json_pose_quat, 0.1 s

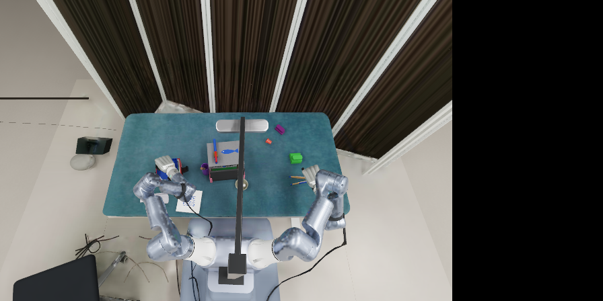R 362 -401 168, 8 3 -100, 93 35 8, 99, tips -29 71 129, -37 156 134, -34 78 77, -48 82 65, -65 81 58. L 442 364 92, 6 9 -99, 85 51 10, 28, tips -5 99 116, 12 119 146, 13 81 72, 32 79 72, 49 80 66. Camera -114 24 1347, 48 1 -88, 2 -100 0
{"right": {"position": [0.362, -0.401, 0.168], "rotation": [0.022, 0.569, 0.822, 0.036], "gripper": 0.099, "thumb": [-0.029, 0.071, 0.129], "index": [-0.037, 0.156, 0.134], "middle": [-0.034, 0.078, 0.077], "ring": [-0.048, 0.082, 0.065], "little": [-0.065, 0.081, 0.058]}, "left": {"position": [0.442, 0.364, 0.092], "rotation": [0.004, 0.492, 0.869, 0.055], "gripper": 0.028, "thumb": [-0.005, 0.099, 0.116], "index": [0.012, 0.119, 0.146], "middle": [0.013, 0.081, 0.072], "ring": [0.032, 0.079, 0.072], "little": [0.049, 0.080, 0.066]}}

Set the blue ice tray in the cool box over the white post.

{"right": {"rotation": [0.022, 0.568, 0.822, 0.036], "gripper": 0.104, "thumb": [-0.029, 0.072, 0.129]}, "left": {"position": [0.438, 0.359, 0.090], "rotation": [0.004, 0.492, 0.869, 0.051], "gripper": 0.000, "thumb": [-0.005, 0.098, 0.116]}}
